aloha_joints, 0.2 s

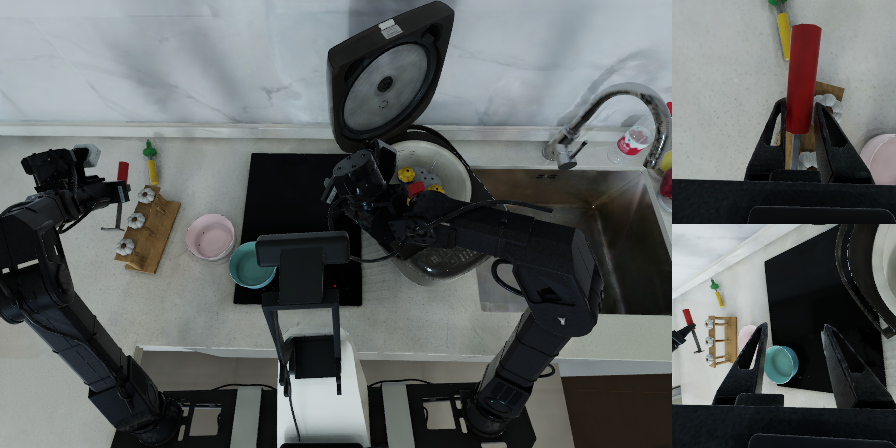R joints 57 91 -82 20 -32 56, 349 -57 501, 66 32 -68, -16 -83 -54, 46. L joints 23 101 -71 6 -21 10, 448 445 358, 62 -4 -78, 1 -100 6, 21. Camera 20 -43 1116, 39 0 -92, -3 -100 -1
[0.409, 1.759, -1.237, 0.100, -0.365, 0.178, 0.20, 0.994, 1.590, -1.436, 0.350, -0.564, 0.975, 0.45]

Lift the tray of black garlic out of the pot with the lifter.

[0.358, 1.717, -1.201, 0.067, -0.351, 0.185, 0.00, 1.029, 1.658, -1.493, 0.362, -0.579, 1.007, 0.45]
